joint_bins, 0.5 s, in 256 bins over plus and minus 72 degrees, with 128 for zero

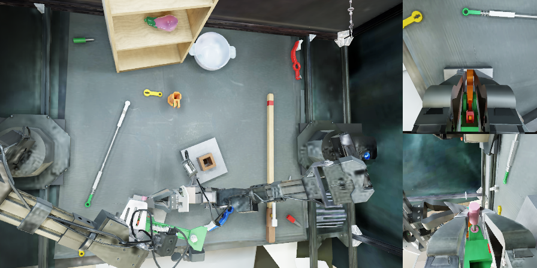R joints 18 39 10 28 -51 72, -139 159 101, 4 100 -5, -1 -5 -100, 12. L joints -34 1 21 -2 75 -18, -176 224 120, 6 12 -99, 96 -29 2, 8. Camera -4 200 850, 6 -26 -96, -1 -97 26

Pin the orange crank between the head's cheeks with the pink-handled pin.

129 129 126 130 128 127 2 128 128 128 128 128 128 0
